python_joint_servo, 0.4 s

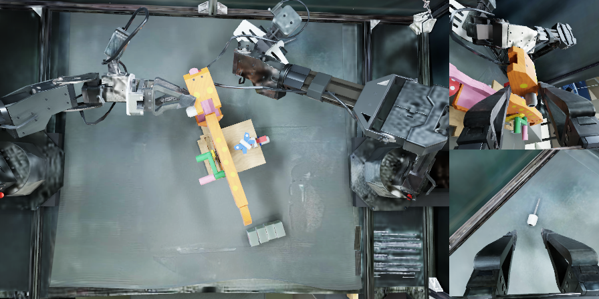R joints -29 30 0 -42 76 125, 325 -157 64, 50 -45 -74, -70 -72 -4, 34. L joints 33 -10 46 -131 40 78, 141 44 248, 5 -99 -11, -43 -12 90, 39. Camera 10 10 846, 5 -6 -100, 1 -100 6
right.servo_j([-0.505, 0.529, 0.001, -0.736, 1.318, 2.173])
right.gripper.move(0.034)
left.servo_j([0.579, -0.168, 0.795, -2.286, 0.691, 1.358])
left.gripper.move(0.039)

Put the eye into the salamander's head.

right.servo_j([-0.543, 0.649, -0.198, -0.659, 1.511, 2.269])
left.servo_j([0.566, -0.126, 0.794, -2.301, 0.694, 1.370])
left.gripper.move(0.000)
